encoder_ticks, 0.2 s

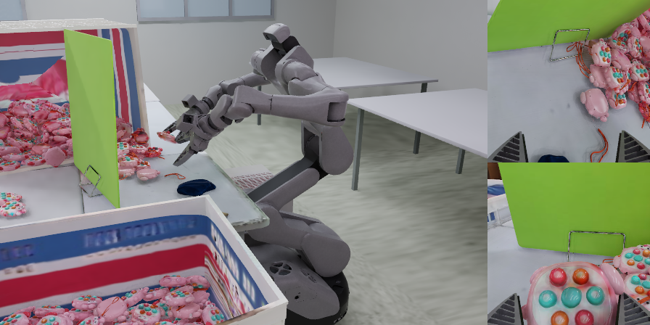R joints -123 -48 46 -146 56 -17 10, 410 -224 157, 79 47 -40, 49 -87 -5, 90. L joints 65 88 -18 -121 -137 51 11, 449 121 202, 37 -70 -61, -32 -71 62, 87. Base. Camera 794 1738 760, -33 -88 -34, -94 35 0
648,1507,2571,383,2688,1860,2162,90,2789,3047,1838,676,493,2624,2173,87,0,0,2048

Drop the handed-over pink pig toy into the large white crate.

727,1416,2483,482,2653,1952,2257,49,2555,3010,2066,655,454,2630,2229,88,0,0,2048
